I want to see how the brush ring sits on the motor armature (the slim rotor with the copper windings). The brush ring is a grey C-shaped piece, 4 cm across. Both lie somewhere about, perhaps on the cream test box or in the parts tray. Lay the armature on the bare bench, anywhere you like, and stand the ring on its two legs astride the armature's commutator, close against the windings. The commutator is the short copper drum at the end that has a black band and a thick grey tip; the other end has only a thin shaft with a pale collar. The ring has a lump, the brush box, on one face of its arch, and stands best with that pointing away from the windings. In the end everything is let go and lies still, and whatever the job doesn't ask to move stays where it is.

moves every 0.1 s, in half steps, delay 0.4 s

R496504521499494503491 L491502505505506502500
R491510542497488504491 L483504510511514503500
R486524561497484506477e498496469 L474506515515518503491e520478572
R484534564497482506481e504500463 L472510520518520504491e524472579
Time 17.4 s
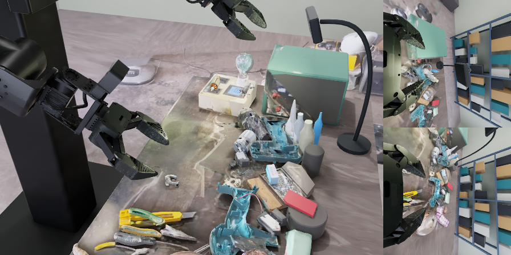C535 R490633399580558486482501402095e369542418 L552607498573558465457499410095e427556552

R489532557496482505486 L472512516516520505492
R490536552496484505480 L475512512514518504490
R489542554497484506485 L475514516515520503493
R490542552497484506489e517514481 L475516516516520505495
R491544549497482506495e522518478 L473518517518520504492
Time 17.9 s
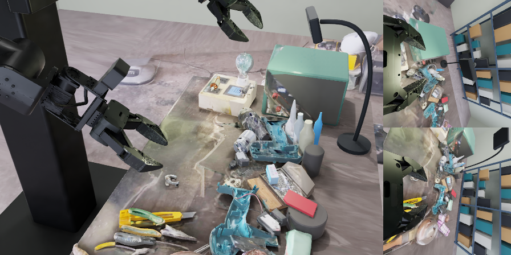C535 R487638411579561493493497400074e369542414 L547608501567564462445507416089e431552563

R493550548496480505500 L472520516520522503494
R496540537497486504500 L474518510516518505495
R497532527497490504500 L472520511516522505492
R498530524497490504500 L468526513519526505493
R500520516499494503500 L465532520525530507489
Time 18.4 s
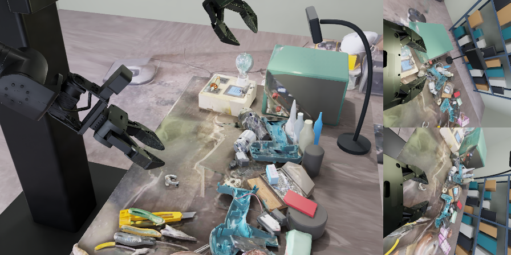C535 R484648424576565503509494401058e373545411 L541612505558571461432516429078e436547574

R503506505 L465534520525530507492
Re505502488 L469532518524530505489
Re504502486 L467534519525528507492
L469534518525528507491
L472532516524530505494
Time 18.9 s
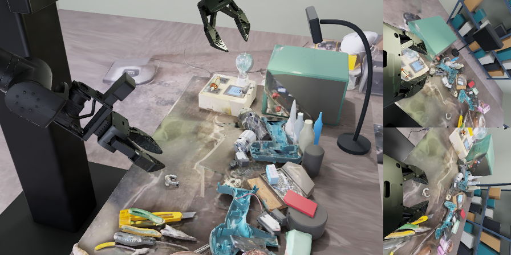C535 R483655430573568507517493402058e377548411 L533618508546581463417524449066e445540584

L471534518524530505495
L471534518524530505500
L471536518524530505500
L473534517524528505500
L475534516524528505500
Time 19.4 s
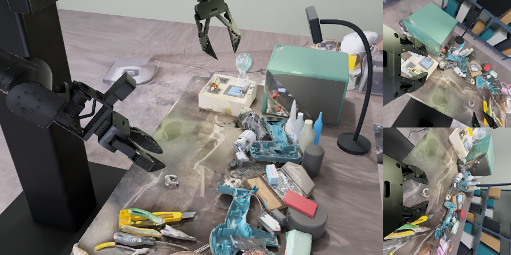C535 R483655430573568508517493402058e377548410 L525627513533590471406527478054e460534591

L479530512521526504500
L487520510514518504500
L491516508511514503500
L492516509512512500500
L490516506510512501500
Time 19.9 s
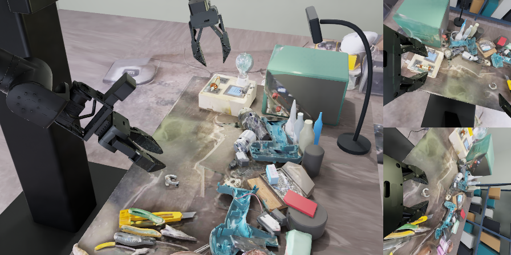C535 R483655430573568507517493402058e377548409 L517635518522596483403524508052e473532591

L490514503508510502500
L495510503505508502500
L493510504505508502500
L494510506507508501500
L493510504507508501500
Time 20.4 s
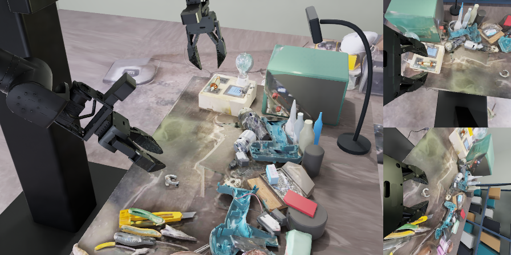C535 R483655430573568507517493402058e377548409 L514639520518598491405520522052e477534589

Re504500491 L496506500
Re504500491
hold
hold
hold
